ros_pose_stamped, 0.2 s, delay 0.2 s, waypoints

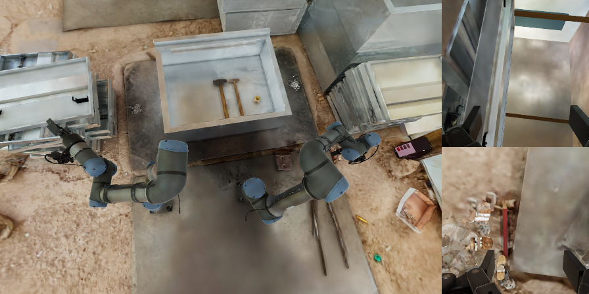R 179 -897 94, 4 2 -100, -21 98 1, 72. L 357 637 468, 76 65 -6, -2 12 99, 88. Camera -110 -13 1374, 30 -9 -95, -11 -99 5
right_pose: {position: {x: 0.1793, y: -0.8967, z: 0.0940}, orientation: {x: -0.106, y: 0.994, z: 0.005, w: 0.022}}
right_gripper: {position: 0.0716}
left_pose: {position: {x: 0.3571, y: 0.6369, z: 0.4677}, orientation: {x: 0.270, y: 0.678, z: 0.606, w: 0.317}}
left_gripper: {position: 0.0875}

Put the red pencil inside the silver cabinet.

right_pose: {position: {x: 0.1656, y: -0.9236, z: 0.0509}, orientation: {x: -0.107, y: 0.994, z: 0.007, w: 0.022}}
right_gripper: {position: 0.0279}
left_pose: {position: {x: 0.3571, y: 0.6374, z: 0.4674}, orientation: {x: 0.268, y: 0.678, z: 0.606, w: 0.319}}
left_gripper: {position: 0.0876}
